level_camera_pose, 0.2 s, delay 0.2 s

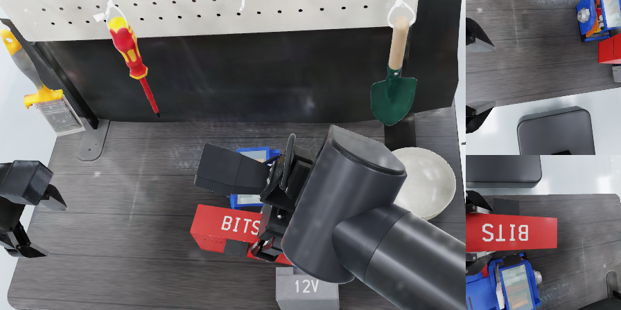R -93 710 304, -42 90 11, 25 0 97, 44. L -409 688 328, 26 96 -5, -22 0 -98, 66. Camera 856, -16 84 52, 98 19 0
R477678326458590511525500597044 L398672332526596495478500402066

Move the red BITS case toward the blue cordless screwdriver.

R463685326458590510523500597000 L398672332526596495479500402066
